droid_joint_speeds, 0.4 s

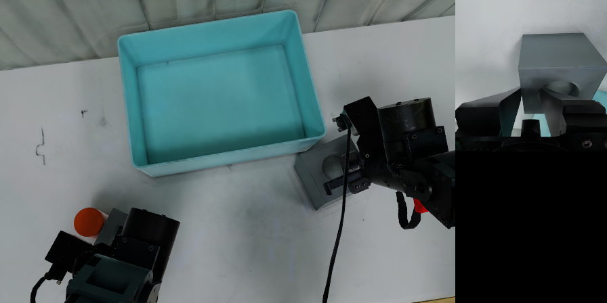R joints 6 113 67 -20 -3 -8, 421 -193 80, 35 9 -93, -27 96 -1, 24. L joints -24 103 53 -36 -22 -82, 296 204 81, 19 32 -93, -86 51 0, 20. Camera 264 38 760, 28 -3 -96, -11 -99 0

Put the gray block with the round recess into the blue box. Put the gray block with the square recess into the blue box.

[0.00, -0.27, 0.26, -0.53, 0.00, 0.00, 1.00, -0.09, -0.20, 0.45, -0.68, -0.01, -0.09, 1.00]
